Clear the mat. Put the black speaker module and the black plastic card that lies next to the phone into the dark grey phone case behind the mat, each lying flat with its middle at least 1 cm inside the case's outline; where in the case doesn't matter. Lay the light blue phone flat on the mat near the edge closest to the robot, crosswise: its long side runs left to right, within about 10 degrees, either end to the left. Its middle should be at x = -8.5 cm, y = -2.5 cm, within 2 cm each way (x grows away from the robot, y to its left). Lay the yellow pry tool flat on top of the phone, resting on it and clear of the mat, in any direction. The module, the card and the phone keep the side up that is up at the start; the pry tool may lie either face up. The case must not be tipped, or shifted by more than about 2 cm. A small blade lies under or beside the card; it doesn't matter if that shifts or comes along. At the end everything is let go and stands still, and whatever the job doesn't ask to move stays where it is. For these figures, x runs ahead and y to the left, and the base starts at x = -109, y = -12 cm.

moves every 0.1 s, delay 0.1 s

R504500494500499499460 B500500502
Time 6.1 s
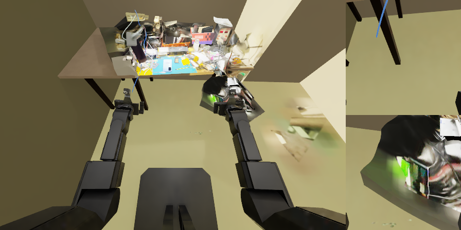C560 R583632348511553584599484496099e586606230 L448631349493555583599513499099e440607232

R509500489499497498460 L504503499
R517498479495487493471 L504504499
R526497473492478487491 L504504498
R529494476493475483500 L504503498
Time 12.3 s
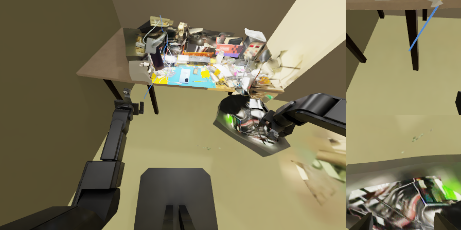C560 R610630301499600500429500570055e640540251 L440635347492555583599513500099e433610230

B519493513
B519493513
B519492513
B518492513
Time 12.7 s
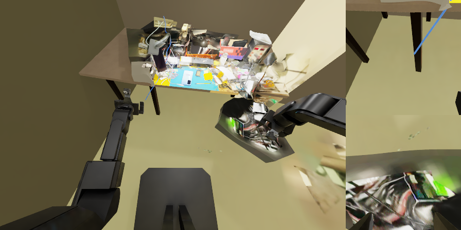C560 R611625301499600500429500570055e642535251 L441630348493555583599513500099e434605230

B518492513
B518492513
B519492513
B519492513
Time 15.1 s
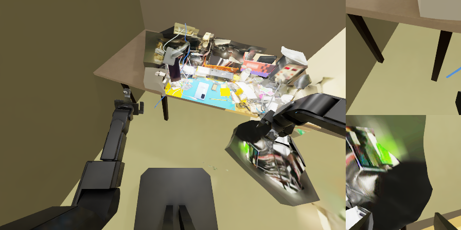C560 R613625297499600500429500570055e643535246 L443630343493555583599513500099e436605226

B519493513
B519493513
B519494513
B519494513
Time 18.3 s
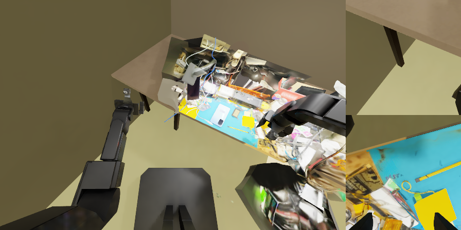C560 R610627303499600500428500569055e641537253 L440632346491555583599513502099e434607229

B520495514
B520495513
B520495513
B519494513
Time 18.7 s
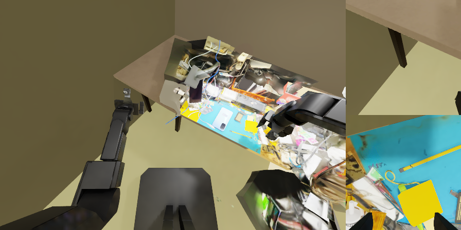C560 R615626303499600500428500570055e646537252 L445631348492555583599513501099e439607230

B519494513
B519494513
B520495513
B520495514
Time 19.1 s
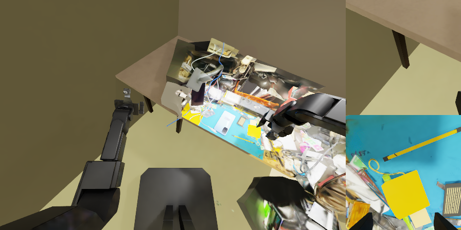C560 R612627302499600500429500570055e643537251 L442631347492555583599513500099e435607230

B520495514
B520495514
B520495513
B520495513
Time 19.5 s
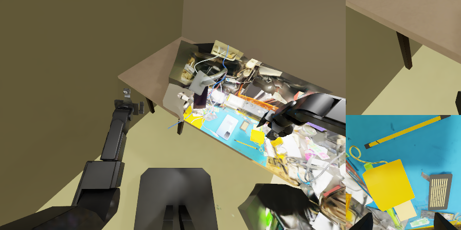C560 R611632303499600500429500570055e641542252 L441636349493555583599513500099e434612231

B520495513
B520495513
B520494513
B520494513
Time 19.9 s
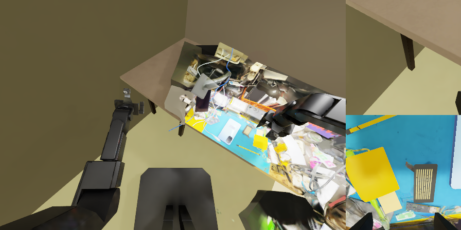C560 R611627308499600500429500570055e641537257 L441631353492555583599513500099e434607236

B515496509
B510498505
B506499503
hold
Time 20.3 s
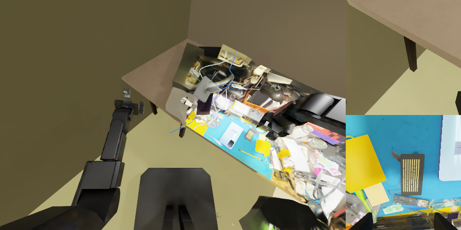C559 R613625305499600500429500570055e643535255 L443630351492555583599513500099e436605233

hold
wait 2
R498505501
R496510501
R492524502
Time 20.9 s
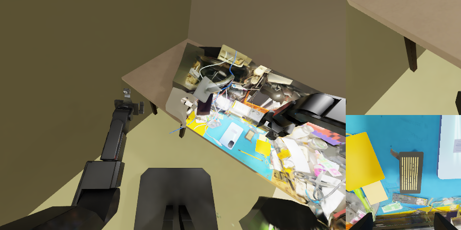C559 R612625306500600501428499570055e643537255 L443630350492555583599513500099e436605233

R489537500499499501500
R493540498
R500537497
R505527496
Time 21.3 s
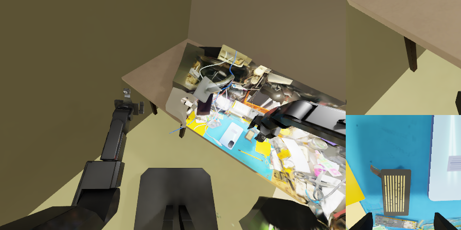C559 R608637307498600502427497568055e640543258 L443630350492555583599513500099e436605233

R504520496
R503511498
R502507498
R502505497
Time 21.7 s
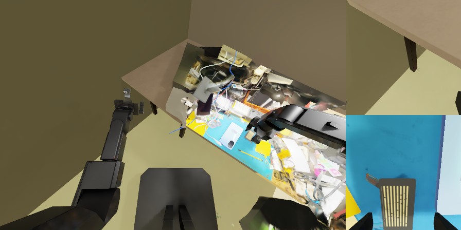C559 R608642307498600501428498569055e639546259 L443630350492555583599513500099e436605233

R502505497
R500503498
R499502499
hold
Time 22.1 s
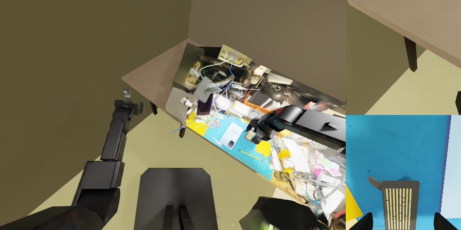C559 R609643306499600500428499569055e638546259 L443630350492555583599513500099e436605233

hold
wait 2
R501504498
R501507497
R500511496499501500500
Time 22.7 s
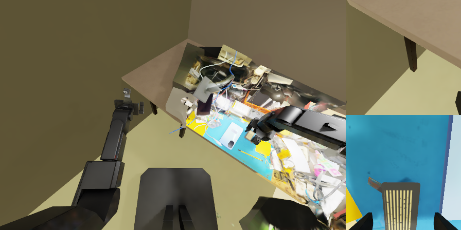C559 R609644306499600500428499569055e638547259 L443630350492555583599513500099e436605233

R500512498
R499511500
R501509499
R501505500
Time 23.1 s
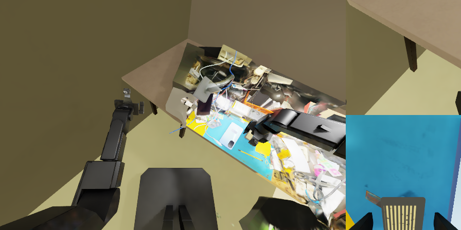C559 R609648305499600500428499569055e637549259 L443630350492555583599513500099e436605233

R501505499
R501505499
R501505499
R501505499
R501505499
R501505499
R501505499
R501505499
R501505499
R501505499
R501505499
R501505499
R501505500500501499491
R501505499500501499491
R500505500500500500495
R499504499
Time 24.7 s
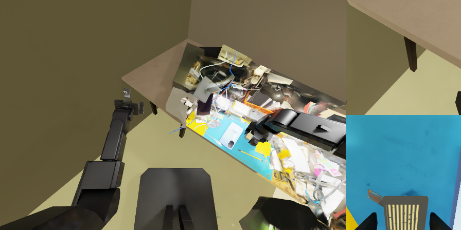C559 R609648305499600500428500570047e637549259 L443630350492555583599513500099e436605233

R499504499
R499504499
R499504499500500500491
R499504499500500500491
R499503499500500500495
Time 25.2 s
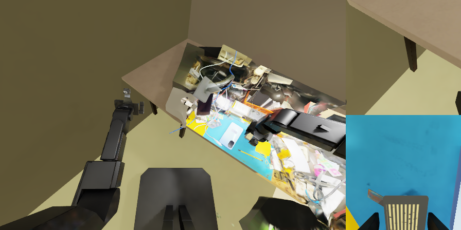C559 R609648305499600500428500570041e637549259 L443630350492555583599513500099e436605233

R498503499
R498503499
R498503499
R498503499500500500494
R498503499500500500494
R497503498
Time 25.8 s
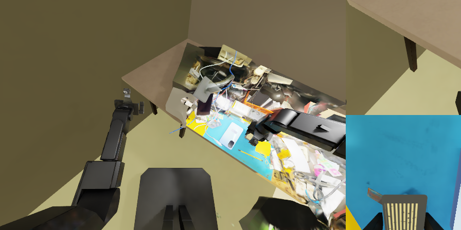C559 R610648305500600500429500570034e637549259 L443630350492555583599513500099e436605233

R498503498
R498503498
R497503498
R498503498500500501493
R497503498500500501493
R498503497500500501494
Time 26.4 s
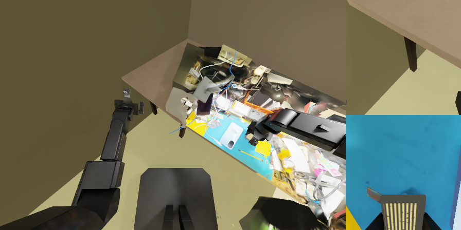C559 R610648305500600500429500570034e637549259 L443630350492555583599513500099e436605233

R498503498500500501504
R498503497
R498497498
R498491497
R499474498
R499457500500499501500
R520453510502496501500
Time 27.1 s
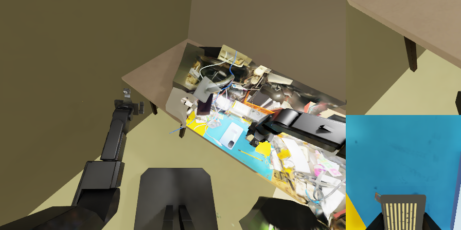C559 R609645302500600497428502570034e638547259 L443630350492555583599513500099e436605233

R535455522504495501500
R556473520502496497500
R565490518501496497500
R568497518500498497500
